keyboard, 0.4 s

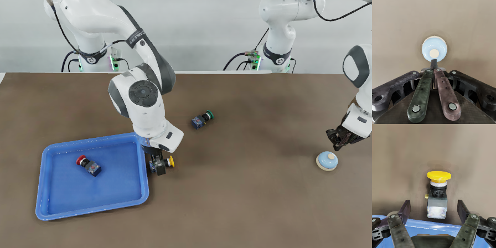R -86 843 462, 2 100 4, 31 3 -95, 80. L 484 781 486, -1 100 1, -100 -1 -7, 0. Camera 874, 1 81 59, 100 -1 0

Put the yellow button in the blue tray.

R> f7
